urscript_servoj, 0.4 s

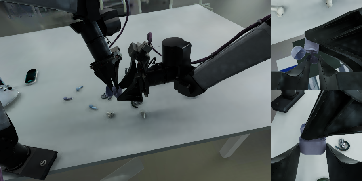R joints 54 135 80 52 -56 -5, 221 139 102, -34 94 -4, 94 34 2, 46. L joints -30 110 86 -71 30 -41, 217 151 130, -32 -40 -86, 26 -91 32, 14. Camera -85 -7 427, 68 21 -70, 19 -98 -10
servoj([0.9398, 2.3648, 1.3943, 0.9053, -0.9720, -0.0787]) # right
rq_move(122) # right
servoj([-0.5302, 1.9120, 1.4966, -1.2359, 0.5235, -0.7159]) # left
rq_move(215) # left

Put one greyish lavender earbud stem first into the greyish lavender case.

rq_move(180) # right
servoj([-0.5302, 1.9120, 1.4966, -1.2337, 0.5244, -0.7154]) # left
rq_move(176) # left
